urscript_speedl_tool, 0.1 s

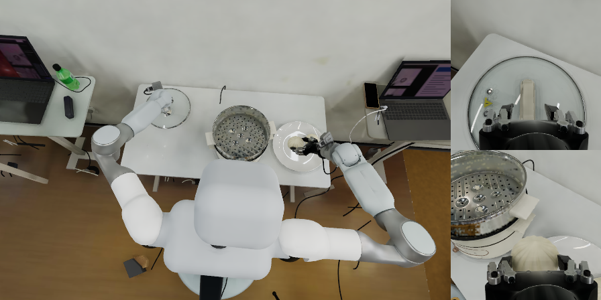R 363 1126 452, -41 77 49, 77 1 63, 68. L -334 1247 753, -18 87 47, 94 0 35, 55. Camera 1359, 1 94 35, 100 -1 0

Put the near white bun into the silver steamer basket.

speedl(in_tool([0.126, -0.061, 0.012, 0.05, -0.04, -0.11]), a=5) # right
rq_move(178) # right
speedl(in_tool([0.000, 0.000, 0.000, 0.00, 0.00, 0.00]), a=5) # left
rq_move(96) # left
